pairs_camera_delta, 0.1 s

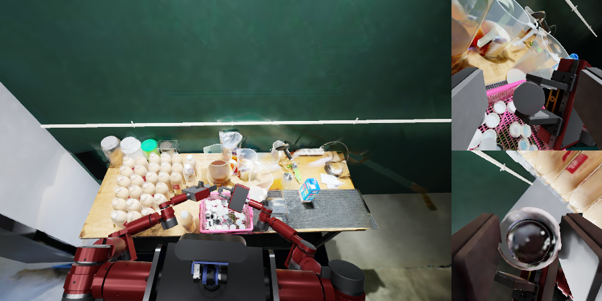R -19 240 1145, -92 -33 18, -33 94 7, 36. L -84 207 1104, 76 -19 62, 63 -4 -78, 57. Camera 1269, 1 -64 -77

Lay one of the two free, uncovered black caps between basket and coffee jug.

R: position x=-9 y=-5 z=-3 rotation rx=-18.0 ry=-5.8 rz=+4.5 grip=-4 | L: position x=+0 y=+0 z=+0 grip=-1
